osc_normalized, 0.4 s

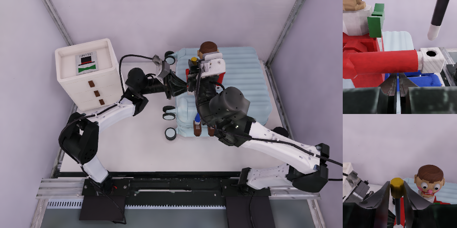R 252 -70 524, 95 18 27, 19 -98 1, 18. L 306 -65 339, 1 -99 16, -100 -1 1, 0. Camera -198 -24 971, 52 4 -85, 1 -100 -4

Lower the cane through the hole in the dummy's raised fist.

[0.000, 0.000, 0.000, 0.000, 0.000, 0.000, 1.00, 0.000, 0.000, 0.000, 0.000, 0.000, 0.000, 1.00]
